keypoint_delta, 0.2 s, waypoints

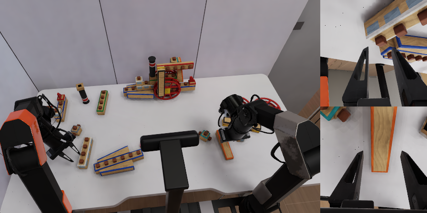R 269 771 440, -4 99 16, 98 1 18, 47. L -319 762 367, 42 89 -16, 62 -15 77, 29. Camera 830, 0 78 62, 100 0 0

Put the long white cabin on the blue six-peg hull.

R500500500500501500500501500 L544483517444526491420520539
